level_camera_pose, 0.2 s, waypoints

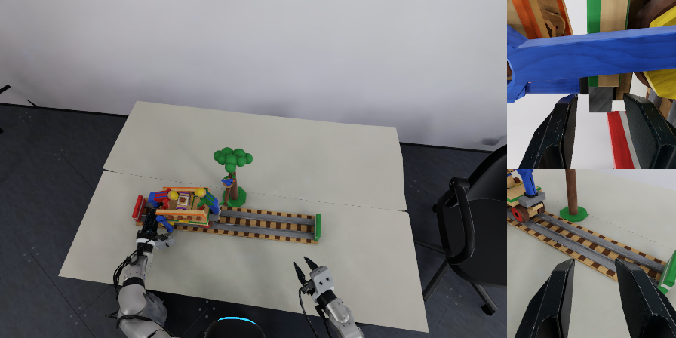R 150 908 207, -46 27 85, 88 0 48, 30. L -318 1000 387, 10 0 100, 1 100 0, 34. Camera 1073, 1 87 49, 100 -1 0
R537727302454527585588500548030 L421750347510500600501600500034

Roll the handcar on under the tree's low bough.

R537727302455527585588500547030 L421750347508500600502600500033
